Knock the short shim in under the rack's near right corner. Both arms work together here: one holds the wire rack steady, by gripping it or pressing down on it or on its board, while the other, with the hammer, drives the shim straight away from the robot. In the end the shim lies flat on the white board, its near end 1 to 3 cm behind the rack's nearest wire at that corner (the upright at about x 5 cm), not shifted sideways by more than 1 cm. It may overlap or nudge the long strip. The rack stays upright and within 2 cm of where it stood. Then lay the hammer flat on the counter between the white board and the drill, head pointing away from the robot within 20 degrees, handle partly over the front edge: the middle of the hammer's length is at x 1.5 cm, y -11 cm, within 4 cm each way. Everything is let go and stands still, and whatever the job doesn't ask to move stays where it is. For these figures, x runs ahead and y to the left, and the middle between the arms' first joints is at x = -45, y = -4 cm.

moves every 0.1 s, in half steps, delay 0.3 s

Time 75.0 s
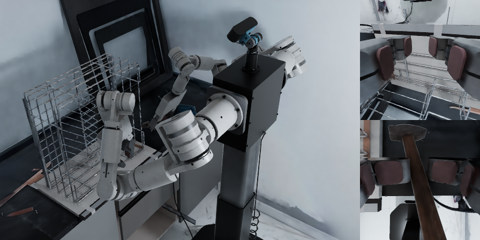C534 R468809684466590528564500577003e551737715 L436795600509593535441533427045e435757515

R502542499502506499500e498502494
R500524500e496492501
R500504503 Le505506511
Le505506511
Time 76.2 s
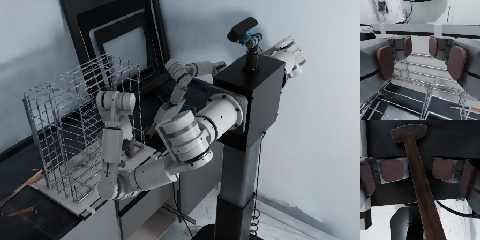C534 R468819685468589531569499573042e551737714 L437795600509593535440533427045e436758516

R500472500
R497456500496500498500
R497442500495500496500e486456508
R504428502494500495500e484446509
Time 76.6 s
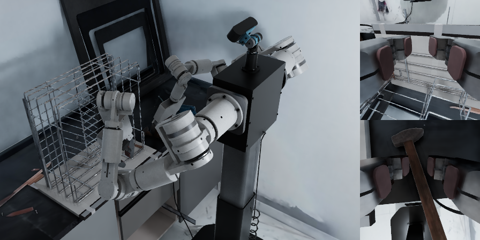C534 R469814685468590531569499572050e550734715 L437795600509593535440533427045e436758516

R512418503491500492500
R511428505492500493500
R512440503494500495500
R508470501
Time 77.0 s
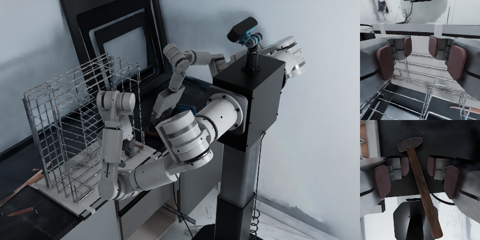C534 R470800685473593526569500573049e547726716 L437795600509593535440533427045e436758516

R498490501
hold
hold
hold
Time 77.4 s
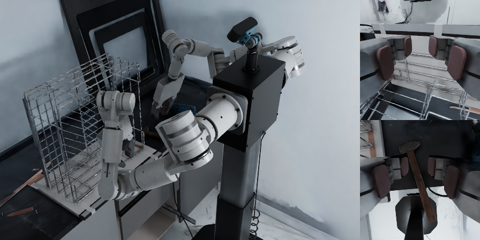C534 R471792686475594524569500572049e546720717 L437795600509593535440533427045e436758516

hold
hold
hold
hold
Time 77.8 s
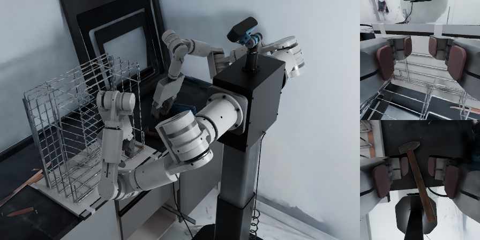C534 R472792686475594524569500572050e546720717 L437795600509593535440533427045e436758516

hold
hold
hold
hold
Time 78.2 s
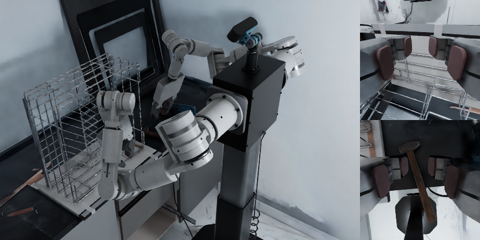C534 R472792686475594524569500572051e546720717 L437795600509593535440533427045e436758516

hold
hold
hold
hold
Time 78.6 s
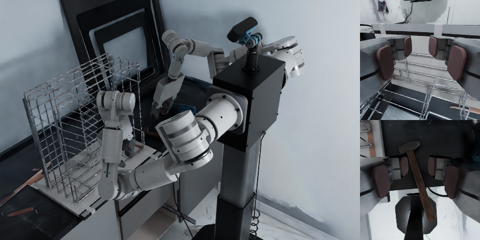C534 R472792686475594524569500572052e546720717 L437795600509593535440533427045e436758516

hold
hold
hold
hold
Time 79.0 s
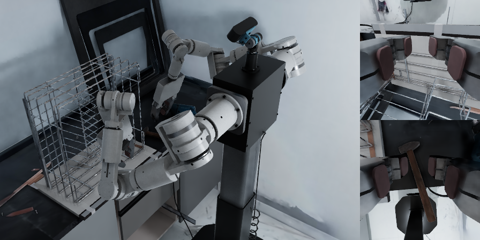C534 R472792686475594524569500572052e546720717 L437795600509593535440533427045e436758516

hold
hold
hold
hold
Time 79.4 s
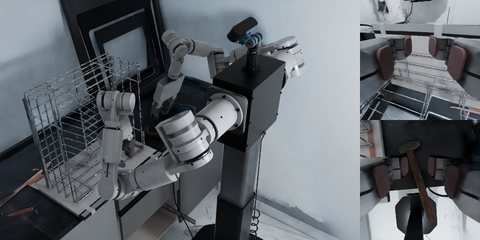C534 R472792686475594524569500572052e546720717 L437795600509593535440533427045e436758516

hold
hold
hold
hold
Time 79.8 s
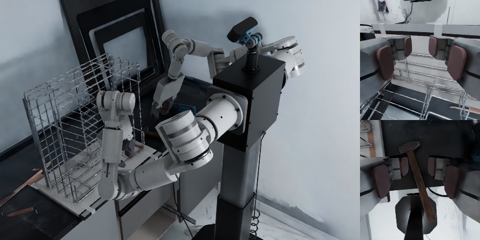C534 R472792686475594524569500572052e546720717 L437795600509593535440533427045e436758516

hold
hold
hold
hold
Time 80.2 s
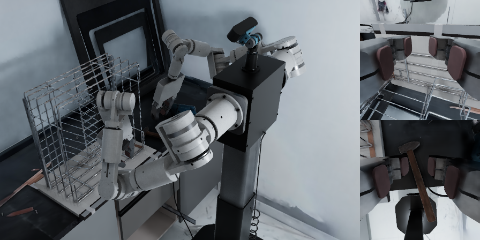C534 R472792686475594524569500572052e546720717 L437795600509593535440533427045e436758516

hold
hold
hold
hold
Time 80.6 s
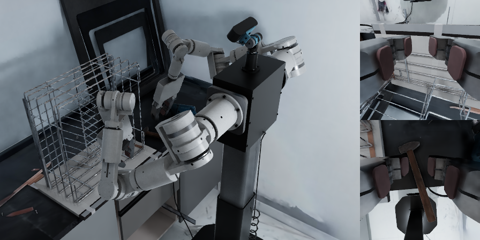C534 R472792686475594524569500572052e546720717 L437795600509593535440533427045e436758516

hold
hold
hold
hold
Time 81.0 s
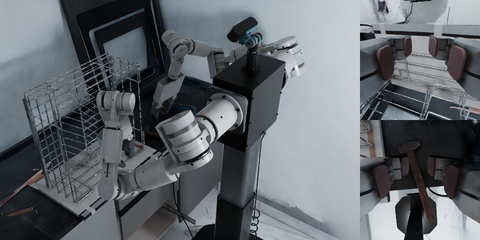C534 R472792686475594524569500572051e546720717 L437795600509593535440533427045e436758516

hold
hold
hold
hold
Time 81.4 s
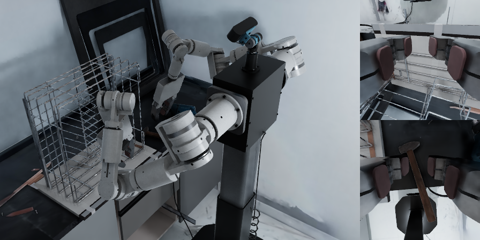C534 R472792686475594524569500572051e546720717 L437795600509593535440533427045e436758516

hold
hold
hold
hold
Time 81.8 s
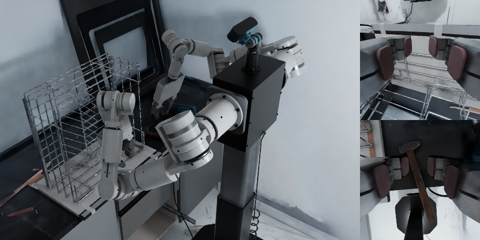C534 R472792686475594524569500572050e546720717 L437795600509593535440533427045e436758516

hold
hold
hold
hold
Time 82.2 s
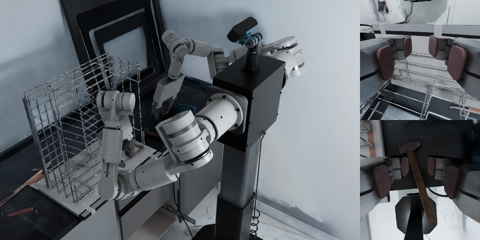C534 R472792686475594524569500572049e546720717 L437795600509593535440533427045e436758516

hold
hold
hold
hold
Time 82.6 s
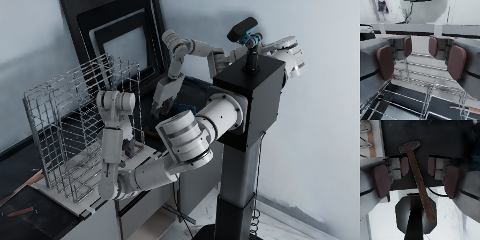C534 R472792686475594524569500572049e546720717 L437795600509593535440533427045e436758516

hold
hold
hold
hold
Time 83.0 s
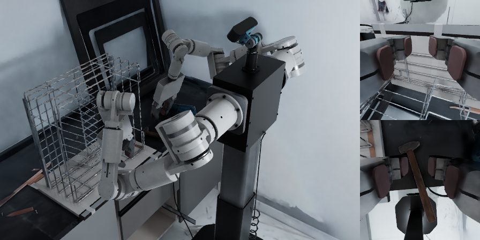C534 R472792686475594524569500572051e546720717 L437795600509593535440533427045e436758516

hold
hold
hold
hold
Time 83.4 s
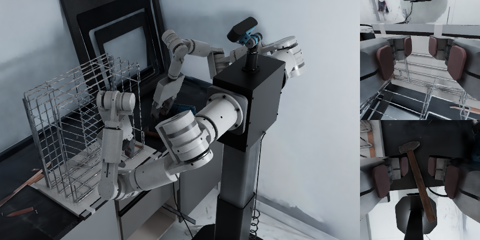C534 R472792686475594524569500572050e546720717 L437795600509593535440533427045e436758516

hold
hold
hold
hold
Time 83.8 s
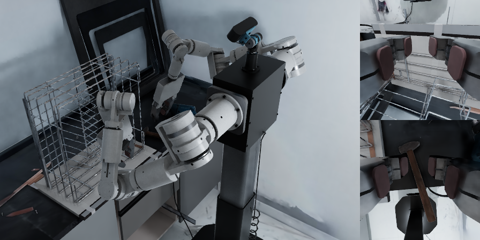C534 R472792686475594524569500572052e546720717 L437795600509593535440533427045e436758516

hold
hold
hold
hold
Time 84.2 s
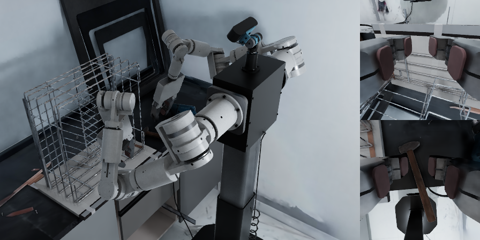C534 R472792686475594524569500572052e546720717 L437795600509593535440533427045e436758516

hold
hold
hold
hold
